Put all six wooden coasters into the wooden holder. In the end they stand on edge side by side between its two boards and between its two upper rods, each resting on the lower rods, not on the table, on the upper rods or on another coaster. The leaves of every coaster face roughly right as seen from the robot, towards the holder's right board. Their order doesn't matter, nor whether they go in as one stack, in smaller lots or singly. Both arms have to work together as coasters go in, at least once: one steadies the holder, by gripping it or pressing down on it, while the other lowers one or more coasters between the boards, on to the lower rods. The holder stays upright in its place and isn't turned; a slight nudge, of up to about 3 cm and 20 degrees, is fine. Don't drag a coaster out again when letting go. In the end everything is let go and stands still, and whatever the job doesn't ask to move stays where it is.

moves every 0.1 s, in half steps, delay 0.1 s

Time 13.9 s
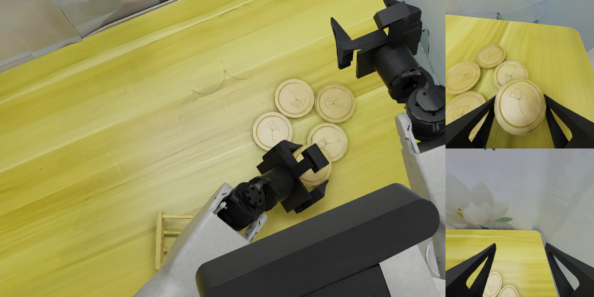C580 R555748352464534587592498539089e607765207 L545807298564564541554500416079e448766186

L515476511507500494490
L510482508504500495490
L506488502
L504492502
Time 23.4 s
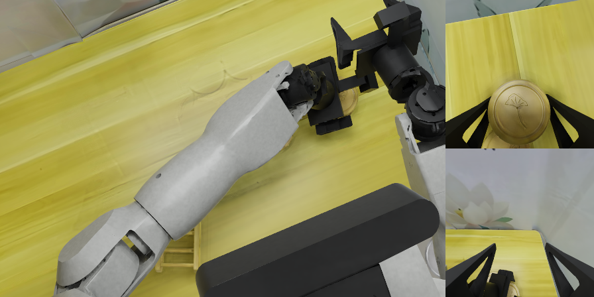C580 R555748352464534587592498539089e607765207 L559810330550586511521501402089e457758245

L491506501
L494504500
L494504500
L494504500
L496504500
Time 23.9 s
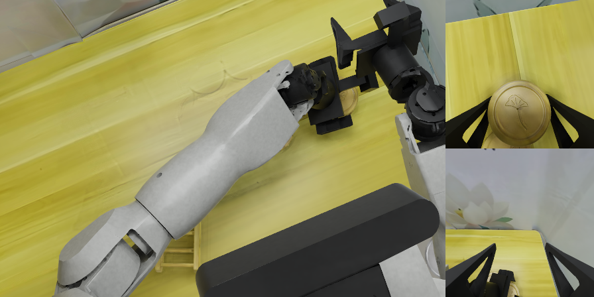C580 R555748352464534587592498539089e607765207 L558811330550586511521500402089e457758245

L496502500
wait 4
L498502499500498500481
L497502501500498500481
L503482499500500500490
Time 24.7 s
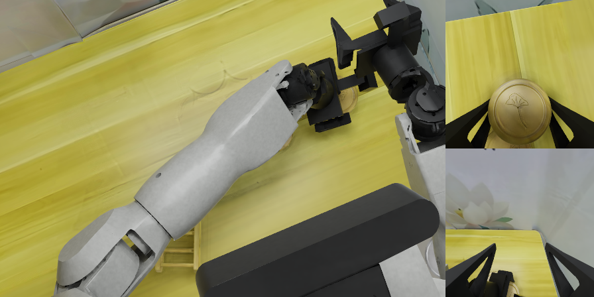C580 R555748352464534587592498539089e607765207 L557811330549586511522500402080e457758245

L506462500500500500492
L488456497501498498492
L474452500503498497492
L439470496503496499490
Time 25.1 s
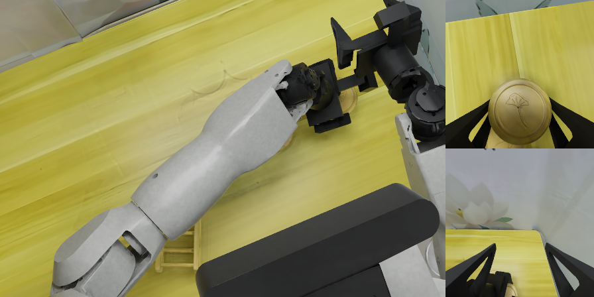C580 R555748352464534587592498539089e607765207 L555805329549587511523500403079e453757244

L416488489502494501490
L407496485503492499490e440502447
L407498483501492498490e444502442
L433502479499494497490
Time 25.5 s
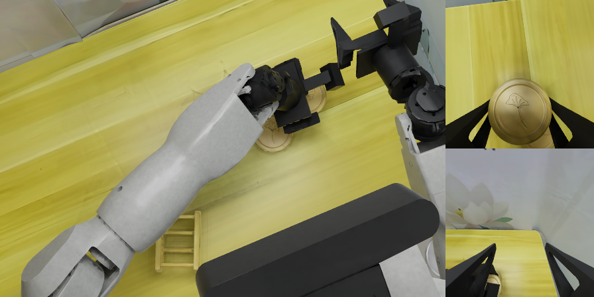C580 R555748352464534587592498539089e607765207 L539804328547587515528501404079e443757238

L452500480
L477498488
L497492497503500497490
L507490503
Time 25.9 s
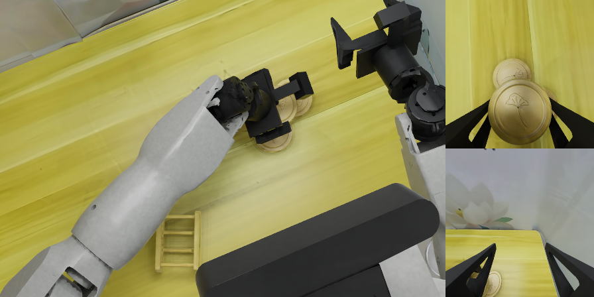C580 R555748352464534587592498539089e607765207 L528806324546588514531499405079e436756231

L510488502
L511492500
L510490502
L508492501
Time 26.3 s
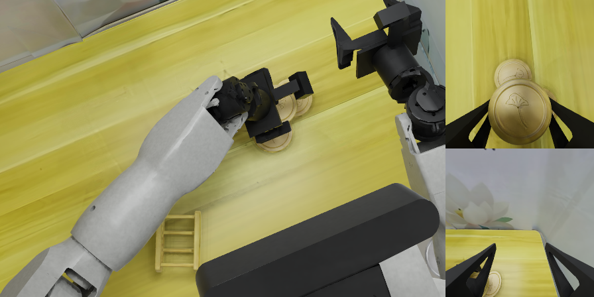C580 R555748352464534587592498539089e607765207 L528806325546587515531500405079e436756231

L506494502
L506496502
L504498500
hold
